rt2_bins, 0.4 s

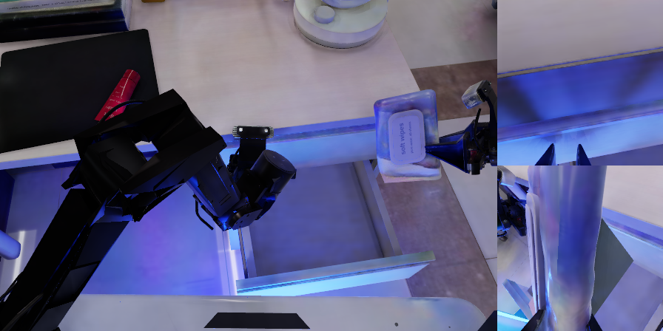R 328 -290 54, 32 77 -55, 70 -58 -41, 23. L 385 19 -80, 84 2 -55, -1 -100 -4, 13. Camera -35 18 616, 50 1 -87, 1 -100 0

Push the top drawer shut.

0 128 128 128 128 128 128 255 97 142 132 146 145 121 221
